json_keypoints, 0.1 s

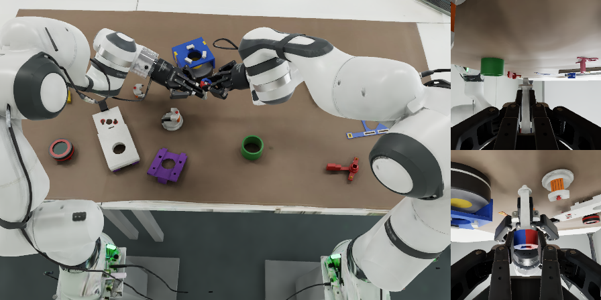R 477 64 155, 21 78 -59, -96 29 4, 32. L 484 91 98, -26 -88 -39, 96 -28 -1, 11. Camera -181 9 1031, 44 0 -90, 3 -100 2
{"right": {"points": [451.7, -29.8, 226.4, 501.9, 56.2, 154.4, 451.9, 71.3, 156.6]}, "left": {"points": [514.6, 196.9, 145.3, 498.7, 86.6, 98.0, 468.5, 95.3, 98.4]}}

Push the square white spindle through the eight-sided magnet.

{"right": {"points": [454.4, -25.5, 205.2, 488.6, 64.5, 132.9, 469.1, 70.1, 133.4]}, "left": {"points": [516.6, 198.0, 147.0, 495.4, 89.2, 100.0, 476.2, 94.7, 100.2]}}
